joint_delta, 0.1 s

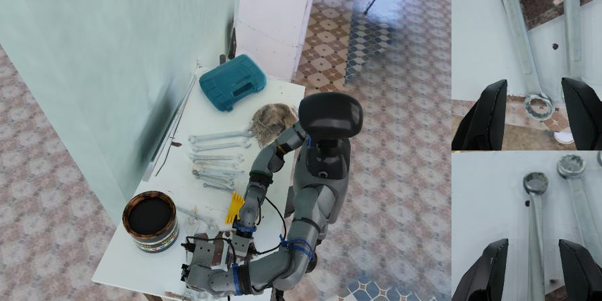R joints -71 22 71 37 48 31 5, 169 259 15, 3 79 -61, 100 -3 0, 36. L joints -57 94 -67 28 -22 -24 -64, 274 320 74, 25 -26 -93, -97 -2 -26, 37. Camera 121 562 980, 15 -59 -79, -97 -24 0

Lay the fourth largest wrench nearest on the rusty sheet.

R483473467424522561468501 L500500500500500500500501
